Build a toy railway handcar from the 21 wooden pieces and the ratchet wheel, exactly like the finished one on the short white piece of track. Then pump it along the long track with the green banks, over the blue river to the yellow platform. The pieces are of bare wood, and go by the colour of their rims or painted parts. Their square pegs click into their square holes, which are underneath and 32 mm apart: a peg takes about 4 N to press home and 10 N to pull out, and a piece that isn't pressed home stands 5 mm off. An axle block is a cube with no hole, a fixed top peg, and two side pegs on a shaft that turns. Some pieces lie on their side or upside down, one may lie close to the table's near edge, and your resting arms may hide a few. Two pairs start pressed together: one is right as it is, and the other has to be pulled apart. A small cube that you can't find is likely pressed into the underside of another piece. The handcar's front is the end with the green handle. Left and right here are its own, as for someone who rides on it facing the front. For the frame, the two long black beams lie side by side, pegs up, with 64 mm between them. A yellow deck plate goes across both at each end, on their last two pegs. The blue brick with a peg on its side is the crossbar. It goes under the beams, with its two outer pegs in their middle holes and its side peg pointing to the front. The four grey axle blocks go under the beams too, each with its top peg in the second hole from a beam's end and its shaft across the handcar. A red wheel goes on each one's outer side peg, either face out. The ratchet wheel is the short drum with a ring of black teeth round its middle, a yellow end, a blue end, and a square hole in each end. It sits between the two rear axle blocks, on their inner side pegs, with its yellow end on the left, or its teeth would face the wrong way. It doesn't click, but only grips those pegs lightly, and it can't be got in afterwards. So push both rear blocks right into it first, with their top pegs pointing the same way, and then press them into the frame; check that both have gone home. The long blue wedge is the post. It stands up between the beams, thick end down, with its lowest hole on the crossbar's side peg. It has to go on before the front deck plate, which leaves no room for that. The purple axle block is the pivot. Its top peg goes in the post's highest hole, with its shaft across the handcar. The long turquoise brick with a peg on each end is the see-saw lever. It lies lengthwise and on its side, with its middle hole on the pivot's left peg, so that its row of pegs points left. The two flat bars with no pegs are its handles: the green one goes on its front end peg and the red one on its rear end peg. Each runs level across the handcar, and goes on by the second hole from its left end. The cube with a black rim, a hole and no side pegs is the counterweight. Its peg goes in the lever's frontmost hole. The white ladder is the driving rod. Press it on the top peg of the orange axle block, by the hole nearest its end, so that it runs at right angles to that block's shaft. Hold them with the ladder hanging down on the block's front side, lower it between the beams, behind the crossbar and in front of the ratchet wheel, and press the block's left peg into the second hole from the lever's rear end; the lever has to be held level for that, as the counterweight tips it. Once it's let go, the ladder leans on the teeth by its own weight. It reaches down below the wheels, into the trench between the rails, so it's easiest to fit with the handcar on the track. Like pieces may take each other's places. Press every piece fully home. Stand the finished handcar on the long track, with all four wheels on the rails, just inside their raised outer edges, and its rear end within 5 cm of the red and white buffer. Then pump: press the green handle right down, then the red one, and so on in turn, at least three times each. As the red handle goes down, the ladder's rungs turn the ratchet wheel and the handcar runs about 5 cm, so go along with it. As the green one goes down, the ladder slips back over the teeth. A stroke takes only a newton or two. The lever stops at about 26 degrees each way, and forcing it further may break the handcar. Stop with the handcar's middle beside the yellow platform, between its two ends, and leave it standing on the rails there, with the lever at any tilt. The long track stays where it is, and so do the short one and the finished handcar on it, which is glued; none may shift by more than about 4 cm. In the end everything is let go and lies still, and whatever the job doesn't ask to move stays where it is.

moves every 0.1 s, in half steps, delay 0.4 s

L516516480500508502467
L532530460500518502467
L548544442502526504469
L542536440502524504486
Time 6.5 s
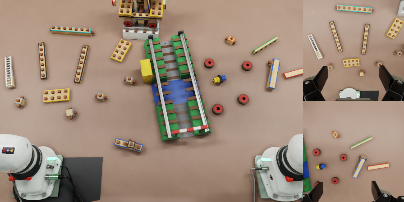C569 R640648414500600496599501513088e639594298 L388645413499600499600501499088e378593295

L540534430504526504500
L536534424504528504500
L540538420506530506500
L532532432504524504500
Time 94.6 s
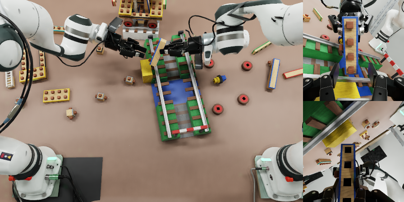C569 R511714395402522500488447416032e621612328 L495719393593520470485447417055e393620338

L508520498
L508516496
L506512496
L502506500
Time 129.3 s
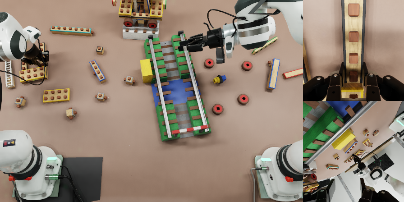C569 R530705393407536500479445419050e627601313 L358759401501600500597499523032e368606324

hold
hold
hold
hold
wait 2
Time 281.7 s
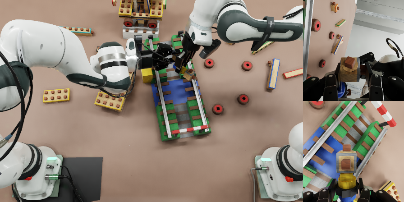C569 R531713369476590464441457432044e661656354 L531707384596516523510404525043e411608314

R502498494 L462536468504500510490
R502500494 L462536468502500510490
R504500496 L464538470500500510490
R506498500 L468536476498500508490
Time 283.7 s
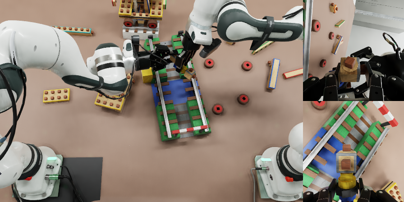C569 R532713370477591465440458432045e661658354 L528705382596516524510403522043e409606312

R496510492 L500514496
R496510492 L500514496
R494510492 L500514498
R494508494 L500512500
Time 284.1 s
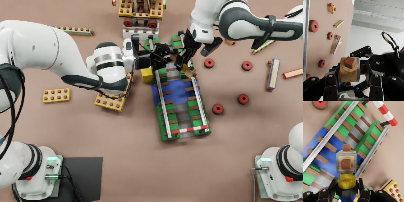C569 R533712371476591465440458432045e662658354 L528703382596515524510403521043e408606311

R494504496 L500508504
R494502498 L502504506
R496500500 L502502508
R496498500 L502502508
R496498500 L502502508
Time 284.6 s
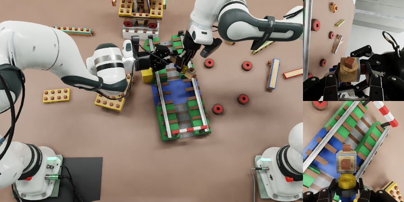C569 R533713370477591465440458432045e661658354 L528705381596516524511403522043e409606311

R500460476498514496490 L490500520
R504420450496526494490 L478500530
R508408428492540490490 L456500550
R514404408488548490490 L434506564
R524430408486552488490 L418508560492518512490
R534468418486554484490 L416498548488536516490
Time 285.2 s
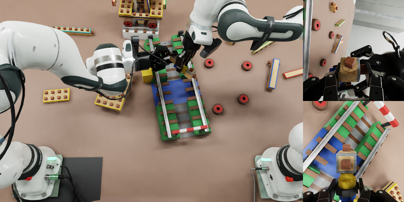C569 R533713370477591466439459432045e662657354 L528704381596515524510403521043e408606311

R530494430484556484490 L444488514480558516490
R520502438482556484490 L472480486476572516490
R502500448480556486490 L502482462474580508490
R490498456480558486490 L518492452472584502490
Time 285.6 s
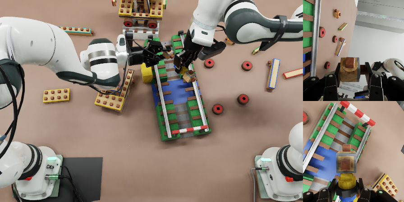C569 R531700360474591468424460448045e664651351 L519707388596520520515404522043e407606313

R472498468480558486490e490452486 L526502454472578492490
R460500478480558486490e474448488 L524510462470572486490
R446500486482558484490 L520512472472560482490
R434500492482556484490 L516508480474554480490
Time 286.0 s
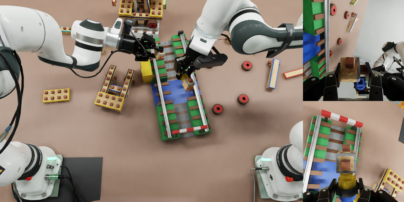C569 R531700353472591470411463472045e667647349 L513705383595527481531408524043e404608319

R412496496480556484490 L512500486476544480490
R390494502480556484490 L510490490478538480490
R414492504484542488490 L506484500486526486490
R446492504488528490490 L500482508492516492490
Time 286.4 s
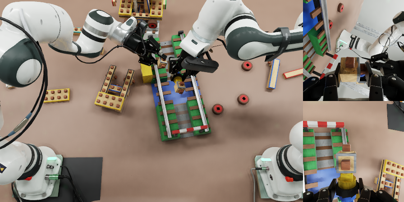C569 R525700350468590471406467499045e664642348 L515707374583515446533409525043e408621331

R480492502490516494490 L496478514496510498490
R500494504490512496490 L492474512498508500490
R508496502490510496490 L492472512500506500490
R510498500490510496490 L492476510
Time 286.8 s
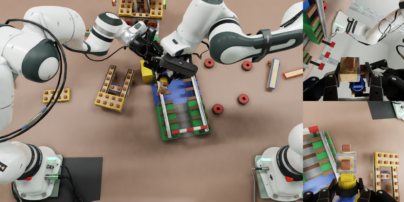C569 R511700350467591474406472521045e653637349 L517709370574502433529409529043e412634340

R508498498492508496490 L492480510
R508500498496504498490 L494488506
R506500498 L498496502
R504500496
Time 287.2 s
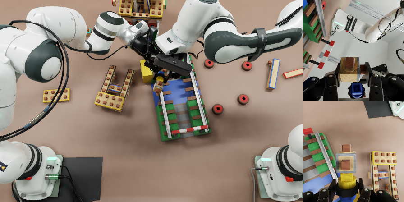C569 R509700351467590473407473525045e650636349 L517708371572501431529409529043e412636341

R504500496 L502502496
R504500496 L502504496
R504502496 L502504498
R502500496 L502504498
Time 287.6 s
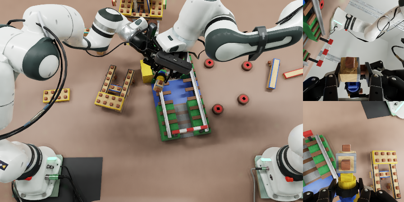C569 R510699351466590472408475529045e651636349 L516706372572500430529409529043e410636342

R502500496
R500500496
R500500496
hold
hold
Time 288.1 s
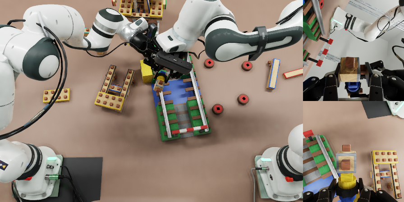C569 R510699351467590472408475529045e651636349 L516706372572500430529409529043e410636342

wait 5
L498500498496492506490
L496500492490484510490
L494496486486476514490
L490488480482470516490
L488480474482470516490
L486474472482470516490
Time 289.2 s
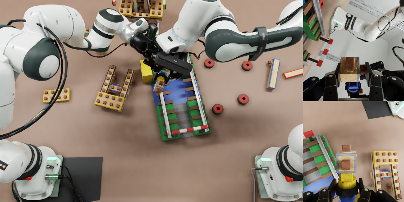C569 R510700350467590472407475528045e651636349 L517707372572501430530409530043e410636342

L486474474488476514490
L486476474488476514490
L488478474486474514490
L490480478488478512490
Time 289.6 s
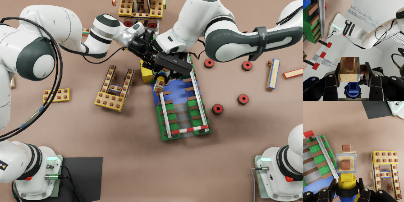C569 R510699350467590472407475528045e651636349 L517708371579500439531414540043e409631339

L490484480492484508490
L492484486494488504490
L494486492496492502490
L496488494496492502490
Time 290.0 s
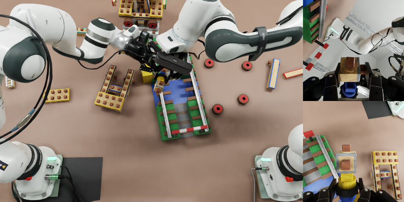C569 R510699350467590472407475528045e651636349 L516707369585502447532418548043e407623335

L496488496498494502490
L496488494498494502490
L498488494
L498492496
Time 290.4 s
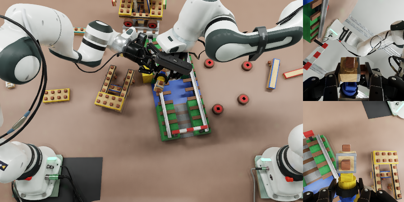C569 R510699350467590472407475528045e651636349 L515706367586503450532420550043e406620332

L498496498
hold
L500502504
L502504504
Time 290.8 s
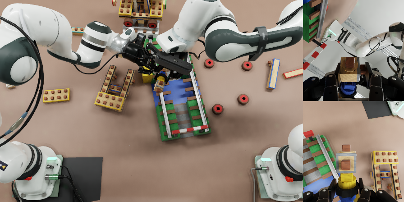C569 R510699350467590472407475528045e651636349 L515705367588503452531420552043e405618331

L502502506
L502502504
L502502504
L502502504
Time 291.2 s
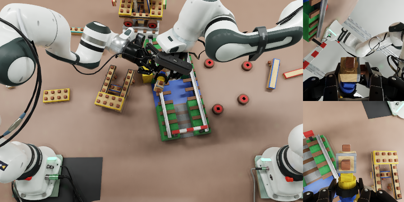C569 R510699350467590472407475528045e651636349 L515704366588503452531421552043e405617330

L502502504
L502502502
L504502500
L504502498
L504500496
L502500496
L500500496
L500500494
L498500494
L498500492
L498500492
L496498492
L496500492
L496500494
L496500494
L496498494
L496498494
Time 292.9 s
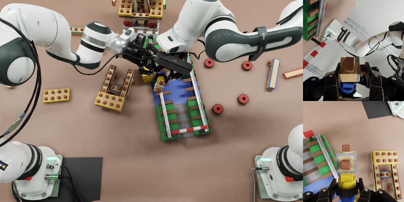C569 R510699350467590472407475528045e651636349 L515704365588503452531421552043e405617330

L496498494
L496496496
L498496496
L498494498
L498496498
L498496498
hold
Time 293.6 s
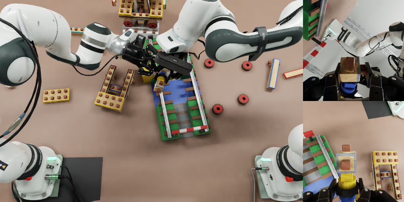C569 R510699350467590472407475528045e651636349 L515704365588503452531421553043e405617330

L498504500
L496508502
L492508500
L490510500
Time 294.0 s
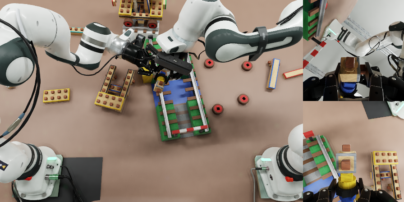C569 R510699350467590472407475528045e651636349 L515704365588503452531421552043e405616329

L488510500
L486510498
L484508498
L484508496
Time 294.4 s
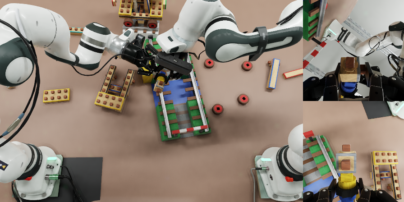C569 R510699350467590472407475528045e651636349 L514704365588503452531421552043e405616329

L486506494
L488506494
L490504492
L490504492
